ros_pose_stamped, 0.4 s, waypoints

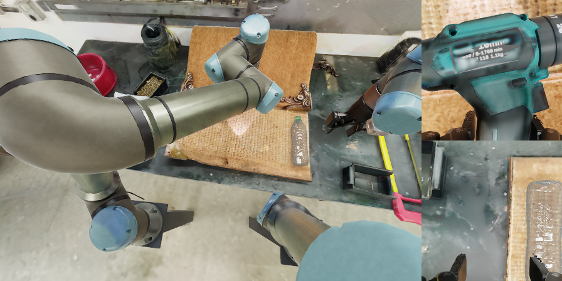R 378 -397 178, -5 0 -100, 5 100 0, 65. L 587 -58 143, 21 -1 -98, 18 98 3, 52. Camera 77 1 748, 38 9 -92, 10 -99 -6
right_pose: {position: {x: 0.3777, y: -0.3972, z: 0.1778}, orientation: {x: -0.027, y: -0.999, z: 0.001, w: 0.024}}
right_gripper: {position: 0.0650}
left_pose: {position: {x: 0.5867, y: -0.0580, z: 0.1431}, orientation: {x: 0.094, y: 0.990, z: 0.006, w: 0.104}}
left_gripper: {position: 0.0523}

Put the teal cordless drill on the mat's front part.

right_pose: {position: {x: 0.3775, y: -0.3971, z: 0.1778}, orientation: {x: -0.027, y: -0.999, z: 0.002, w: 0.023}}
right_gripper: {position: 0.0652}
left_pose: {position: {x: 0.4594, y: 0.0080, z: 0.1084}, orientation: {x: 0.230, y: 0.971, z: -0.015, w: 0.062}}
left_gripper: {position: 0.0129}
